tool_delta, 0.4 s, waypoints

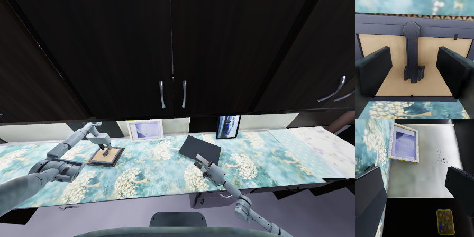R 134 657 342, -70 0 71, 0 -100 0, 88. L -643 778 523, 0 100 0, 100 0 -5, 62. Base. Camera 857, 0 64 77, 100 0 0

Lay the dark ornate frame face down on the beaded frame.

R500500500 L495500478500500500515
